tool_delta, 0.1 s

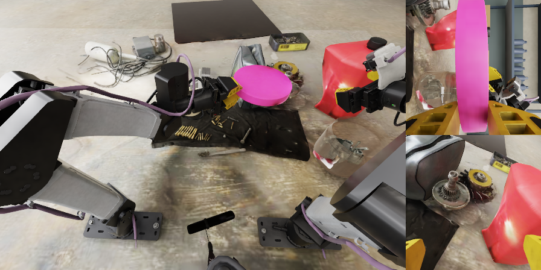R 394 306 401, -15 40 91, 88 -37 30, 80. L 88 328 404, 92 6 38, 6 -100 2, 21. Camera 553, -1 79 61, 100 1 0

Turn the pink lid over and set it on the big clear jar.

R457529490496478551501 L472499542507497500479
